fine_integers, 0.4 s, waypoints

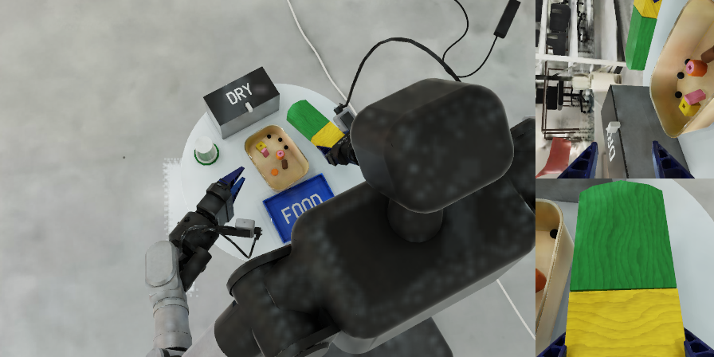R 323 -118 75, 67 28 -68, 29 -95 -11, 70. L 314 133 159, 43 -86 -28, -31 16 -94, 39. Camera -32 246 1377, 25 -13 -96, -47 -89 0
32282,-11826,7459,-26810,-3334,-11282,6981,31384,13266,15859,-7876,22698,-17798,3927

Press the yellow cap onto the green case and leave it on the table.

31747,-14800,4251,-27867,-2343,-12089,2933,29611,14481,16245,-7920,22763,-17721,4014
